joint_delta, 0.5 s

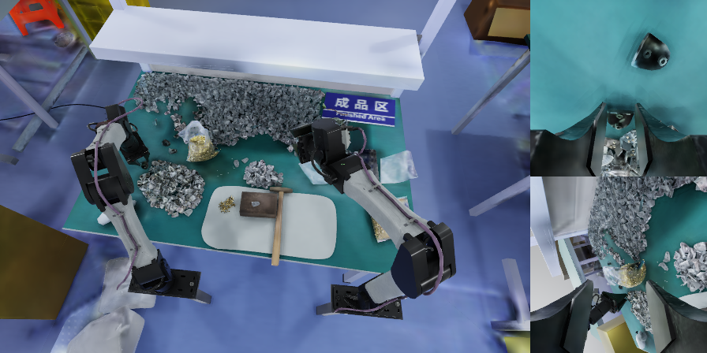R joints 31 92 74 -13 11 88, 422 -53 232, 82 27 -51, -43 -30 -85, 55. L joints 25 129 97 -41 -4 -14, 422 509 6, 25 19 -95, 63 -78 1, 29. Camera -86 0 929, 46 3 -89, 9 -100 1

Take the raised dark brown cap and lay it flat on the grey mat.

R531552512571538557499 L501386480501492502489
